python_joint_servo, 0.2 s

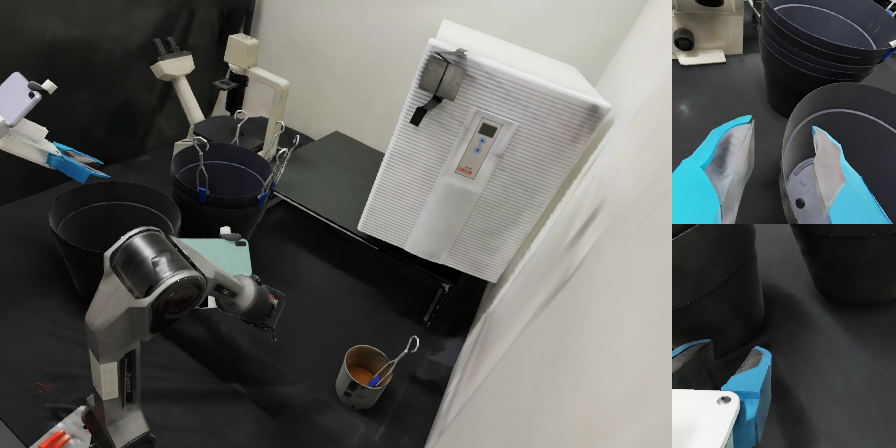R joints -15 90 -39 68 65 20, 295 -115 64, 32 77 -55, 85 -49 -18, 42. L joints -10 51 -45 -24 30 155, 338 133 206, 76 -45 -47, -40 -89 21, 34. Camera -262 -538 775, 81 21 -55, 42 -86 28
right.servo_j([-0.256, 1.576, -0.681, 1.194, 1.131, 0.351])
right.gripper.move(0.042)
left.servo_j([-0.173, 0.883, -0.791, -0.424, 0.531, 2.700])
left.gripper.move(0.034)

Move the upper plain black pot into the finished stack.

right.servo_j([-0.237, 1.574, -0.679, 1.202, 1.120, 0.355])
left.servo_j([-0.171, 0.881, -0.788, -0.428, 0.528, 2.705])
